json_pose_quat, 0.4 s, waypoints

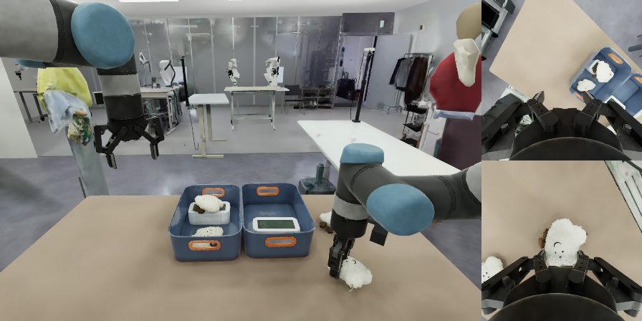R 415 -259 45, 0 0 -100, -78 62 1, 58. L 493 235 289, 0 0 -100, 62 -78 0, 85. Camera -27 -24 505, 92 1 -38, 1 -100 -1
{"right": {"position": [0.415, -0.259, 0.045], "rotation": [0.001, 0.433, -0.901, -0.002], "gripper": 0.058}, "left": {"position": [0.493, 0.235, 0.289], "rotation": [0.001, -0.944, -0.330, 0.002], "gripper": 0.085}}

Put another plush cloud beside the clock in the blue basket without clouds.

{"right": {"position": [0.504, -0.212, 0.186], "rotation": [0.001, 0.172, -0.985, -0.002], "gripper": 0.018}}
